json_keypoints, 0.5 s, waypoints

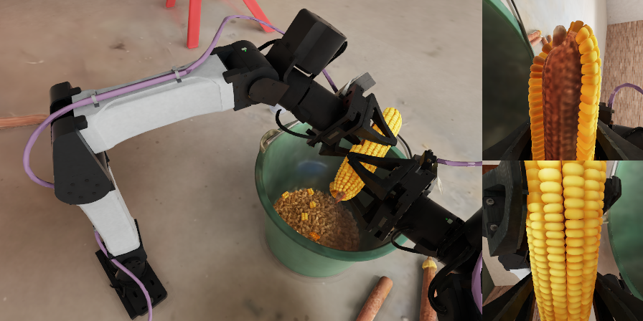R 327 106 366, -3 100 -4, 2 -4 -100, 49. L 397 115 363, 45 -79 -43, 10 -43 90, 49. Camera 35 6 725, 40 48 -79, 77 -63 1
{"right": {"points": [330.9, -13.4, 371.4, 326.2, 107.8, 400.6, 327.3, 104.9, 332.0]}, "left": {"points": [343.9, 209.9, 414.4, 401.1, 100.8, 394.2, 393.9, 130.1, 332.4]}}

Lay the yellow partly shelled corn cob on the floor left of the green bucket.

{"right": {"points": [331.7, -13.3, 371.7, 326.7, 108.5, 414.3, 328.2, 104.5, 318.8]}, "left": {"points": [343.7, 209.9, 413.8, 398.4, 109.8, 374.4, 395.5, 121.6, 349.9]}}
